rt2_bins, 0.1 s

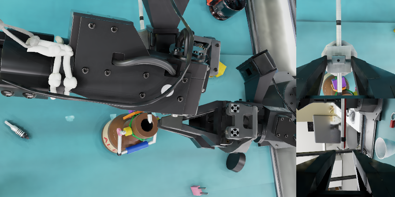R -58 -9 270, 17 96 -23, 2 -24 -97, 19. L 52 17 276, 50 -23 -84, -3 -97 24, 28. Camera -114 199 696, 19 -38 -90, -9 -92 37

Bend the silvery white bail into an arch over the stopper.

0 128 131 128 128 128 128 181 128 128 128 128 128 128 255
